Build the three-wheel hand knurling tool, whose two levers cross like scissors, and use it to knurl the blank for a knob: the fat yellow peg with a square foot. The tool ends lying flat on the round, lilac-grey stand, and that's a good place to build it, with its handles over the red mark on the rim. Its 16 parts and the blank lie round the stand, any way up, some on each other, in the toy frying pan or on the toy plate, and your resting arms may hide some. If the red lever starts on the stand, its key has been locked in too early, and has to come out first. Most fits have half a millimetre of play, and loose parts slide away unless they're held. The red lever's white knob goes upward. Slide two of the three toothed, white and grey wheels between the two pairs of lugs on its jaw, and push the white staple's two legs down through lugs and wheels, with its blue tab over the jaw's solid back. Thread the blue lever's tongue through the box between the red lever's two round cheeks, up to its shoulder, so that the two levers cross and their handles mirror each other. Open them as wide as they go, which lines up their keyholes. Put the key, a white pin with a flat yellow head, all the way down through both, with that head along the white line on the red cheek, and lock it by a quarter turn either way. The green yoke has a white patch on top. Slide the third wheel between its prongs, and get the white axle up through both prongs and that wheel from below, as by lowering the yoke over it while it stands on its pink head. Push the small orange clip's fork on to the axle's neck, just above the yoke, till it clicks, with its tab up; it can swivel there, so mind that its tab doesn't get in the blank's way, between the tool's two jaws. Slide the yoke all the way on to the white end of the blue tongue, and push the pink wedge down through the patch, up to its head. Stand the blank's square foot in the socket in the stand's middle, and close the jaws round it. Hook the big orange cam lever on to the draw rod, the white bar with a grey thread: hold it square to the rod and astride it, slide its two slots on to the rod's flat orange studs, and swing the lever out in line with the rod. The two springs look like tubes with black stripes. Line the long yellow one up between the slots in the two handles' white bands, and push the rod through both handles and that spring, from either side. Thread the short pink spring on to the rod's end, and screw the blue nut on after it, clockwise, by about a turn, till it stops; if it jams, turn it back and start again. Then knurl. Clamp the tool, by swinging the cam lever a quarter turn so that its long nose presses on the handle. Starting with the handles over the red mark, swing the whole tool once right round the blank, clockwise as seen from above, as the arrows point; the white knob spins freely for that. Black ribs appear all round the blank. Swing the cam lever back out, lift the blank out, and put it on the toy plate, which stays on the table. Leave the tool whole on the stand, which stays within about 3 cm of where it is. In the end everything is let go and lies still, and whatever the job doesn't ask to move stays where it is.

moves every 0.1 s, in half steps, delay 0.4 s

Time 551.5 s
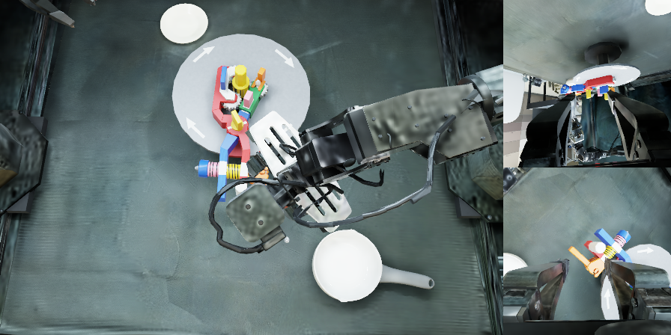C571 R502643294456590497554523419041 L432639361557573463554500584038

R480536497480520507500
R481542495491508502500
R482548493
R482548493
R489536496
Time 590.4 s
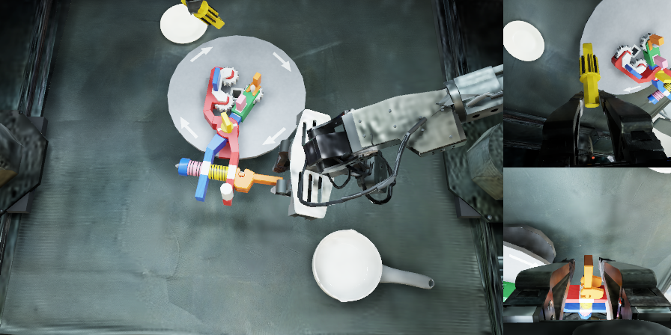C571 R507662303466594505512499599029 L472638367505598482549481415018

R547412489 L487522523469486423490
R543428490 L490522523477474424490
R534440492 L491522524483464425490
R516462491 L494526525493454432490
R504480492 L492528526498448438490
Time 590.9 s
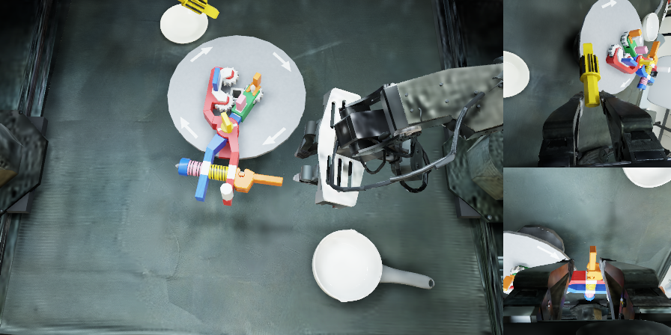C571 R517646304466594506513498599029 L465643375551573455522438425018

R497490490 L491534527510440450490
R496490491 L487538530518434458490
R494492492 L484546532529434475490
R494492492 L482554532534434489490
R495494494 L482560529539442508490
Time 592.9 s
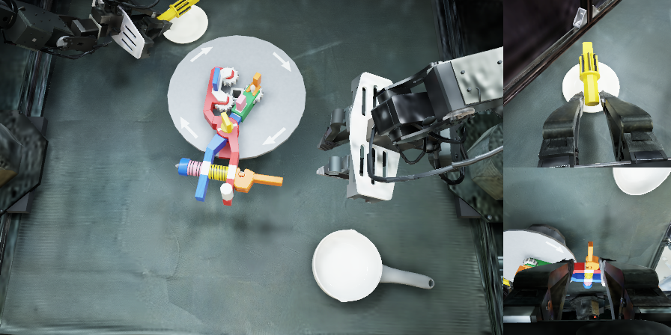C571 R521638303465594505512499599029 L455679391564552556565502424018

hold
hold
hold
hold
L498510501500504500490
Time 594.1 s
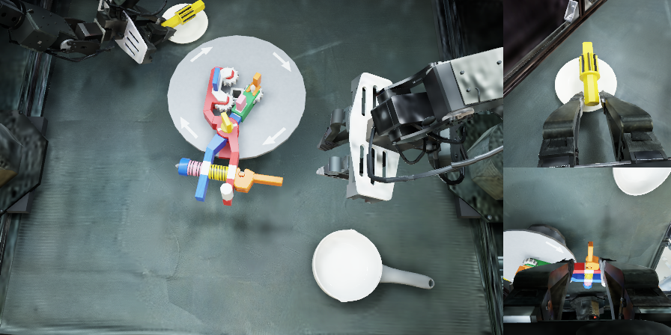C571 R521638303465594505512499599029 L456683390567553552561502421018

L492514506
L494512505
L494508505
L494504505
L494502505
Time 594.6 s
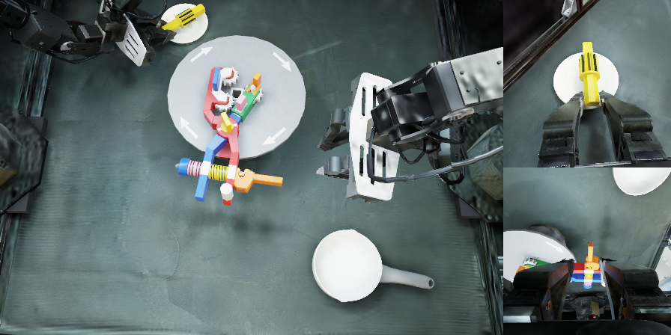C571 R521638303465594505512499599029 L456686391568553551559502419018

L492504503
L492502503
L491502504
L494502505
L496502501
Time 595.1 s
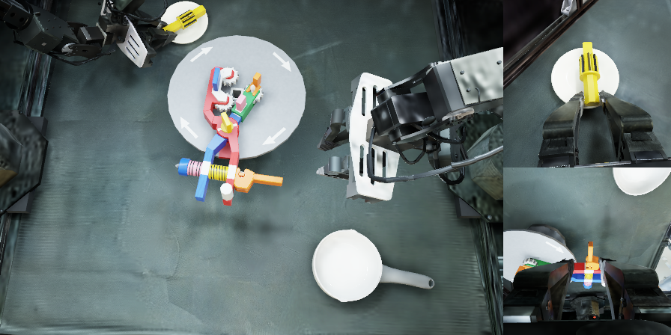C571 R521638303465594505512499599029 L456687391568553551559501419018

L498502497
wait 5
L499500498498502501517
L499500498498500501517
L500500500500500500514
hold
L503498498
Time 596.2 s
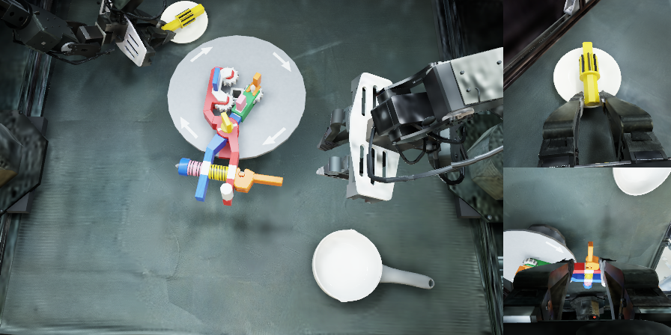C571 R521638303465594505512499599029 L456687391568553551559502420020

L502498499
hold
L503490498
L502482499
L500464500
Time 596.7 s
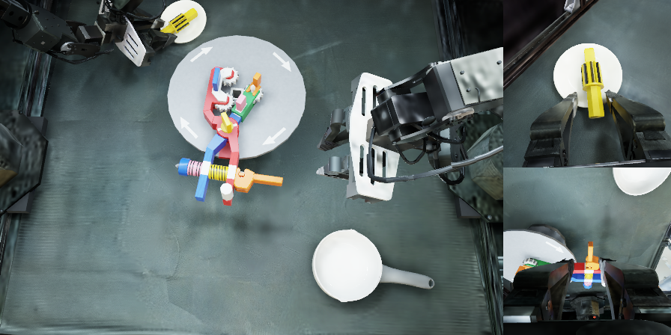C571 R521638303465594505512499599029 L455688392567554551560502420034

L500448500
L491428494
L484418489
L477416487
L473420491
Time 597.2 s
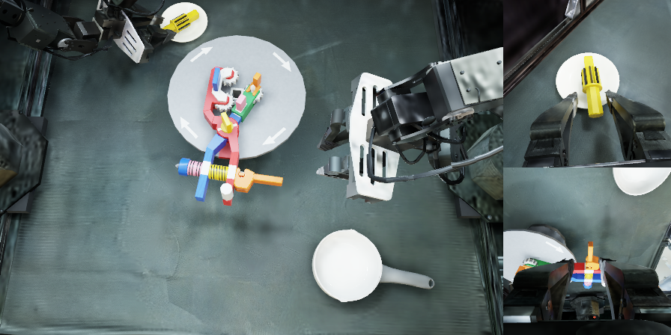C571 R521638303465594505512499599029 L455682391567553551560501420034

L475434494
L479448499
L486472501
L492486506
L498498507
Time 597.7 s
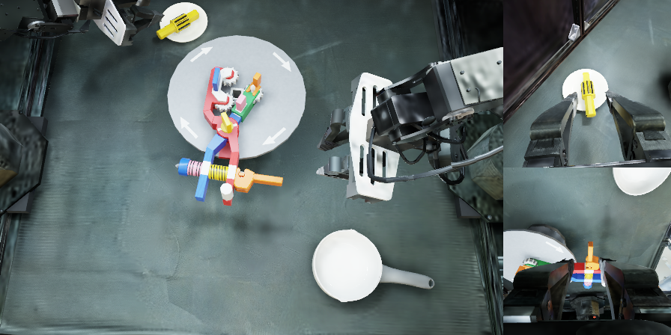C571 R521638303465594505512499599029 L452664388568553550560499420034

L499500508
L498500507
L498500507
L500498507
L500498507
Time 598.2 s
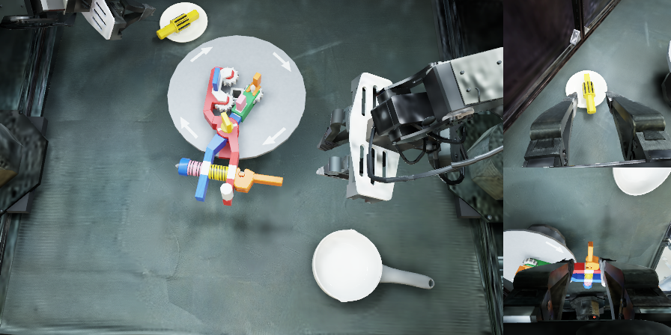C571 R521638303465594505512499599029 L450661387568553550559501419034

L501498504
hold
hold
hold
hold
hold
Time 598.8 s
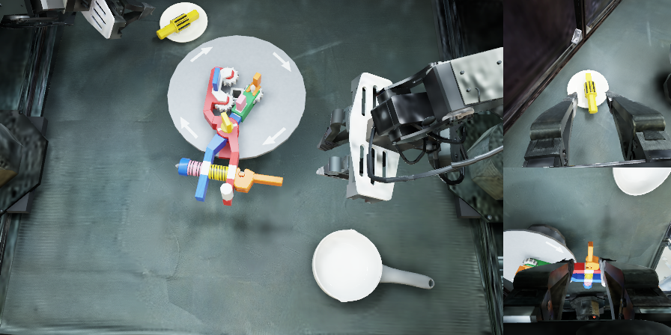C571 R521638303465594505512499599029 L450661388568554551559502419034

hold
hold
hold
hold
hold
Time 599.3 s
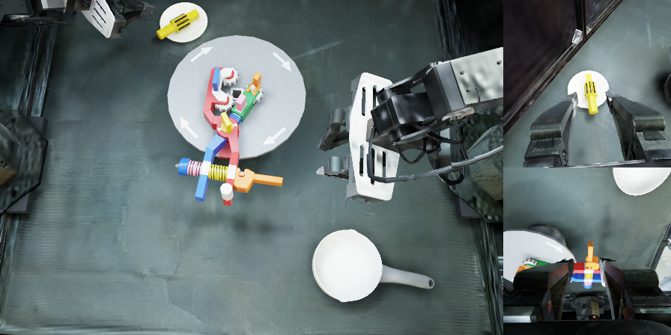C571 R521638303465594505512499599029 L450661388568554551559502419034

hold
hold
hold
hold
hold
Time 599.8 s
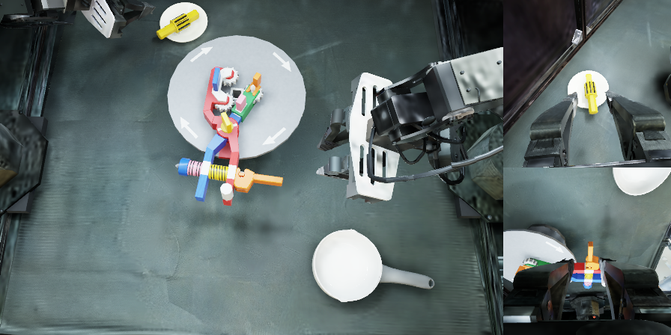C571 R521638303465594505512499599029 L450661388568554551559502419034

hold
hold
hold
hold
hold
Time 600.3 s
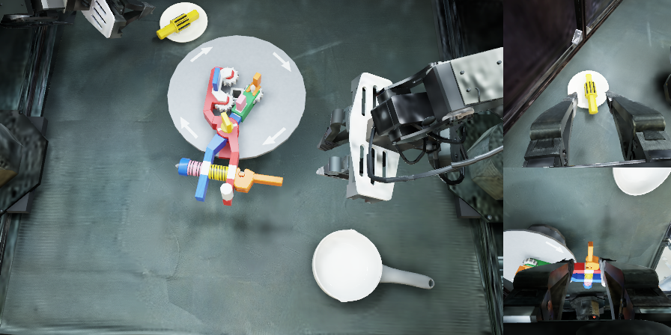C571 R521638303465594505512499599029 L450661388568554551559502419034

done
